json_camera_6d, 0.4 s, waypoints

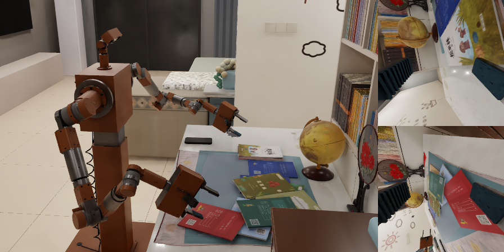R 62 268 1354, 82 45 36, -53 83 18, 88. L 291 9 2181, 78 51 -35, -28 80 54, 88. Base. Head 0 52. Camera 877, 0 -94 -34
{"right": {"position": [0.062, 0.268, 1.354], "rotation": [0.222, 0.338, -0.915, -0.531, 0.828, 0.177], "gripper": 0.088}, "left": {"position": [0.291, 0.009, 2.181], "rotation": [-0.556, 0.324, -0.766, -0.278, 0.796, 0.538], "gripper": 0.088}, "base": [0.000, 0.000, 0.000], "head": [0.000, 0.908]}

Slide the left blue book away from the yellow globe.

{"right": {"position": [0.062, 0.268, 1.354], "rotation": [0.223, 0.338, -0.914, -0.531, 0.828, 0.177], "gripper": 0.088}, "left": {"position": [0.396, 0.020, 2.176], "rotation": [-0.455, 0.388, -0.802, -0.274, 0.795, 0.540], "gripper": 0.088}, "base": [0.000, 0.000, 0.001], "head": [0.000, 0.905]}
